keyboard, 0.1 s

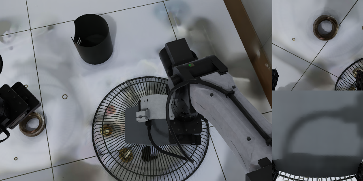R 101 725 217, -1 100 -1, -1 1 100, 92. L -252 637 185, -2 100 8, 69 -4 72, 93. Camera 787, 0 93 38, 100 0 0

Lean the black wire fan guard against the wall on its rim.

R> a1 r7 w1 x15
